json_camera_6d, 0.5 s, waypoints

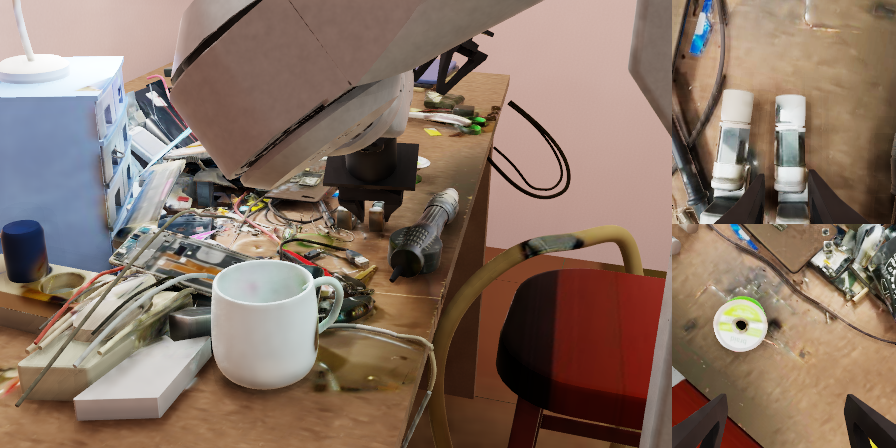R 129 -201 1264, -39 90 18, -43 -35 83, 69. L 46 -14 1093, 7 60 79, 99 5 -13, 26. Camera 439, 0 -92 -40
{"right": {"position": [0.129, -0.201, 1.264], "rotation": [-0.813, -0.243, -0.529, -0.433, -0.355, 0.829], "gripper": 0.069}, "left": {"position": [0.046, -0.014, 1.093], "rotation": [0.121, -0.795, 0.594, 0.990, 0.054, -0.130], "gripper": 0.026}}

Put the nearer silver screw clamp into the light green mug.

{"right": {"position": [0.129, -0.201, 1.264], "rotation": [-0.813, -0.244, -0.529, -0.433, -0.355, 0.829], "gripper": 0.071}, "left": {"position": [0.046, -0.012, 1.099], "rotation": [0.125, -0.795, 0.594, 0.989, 0.053, -0.138], "gripper": 0.027}}
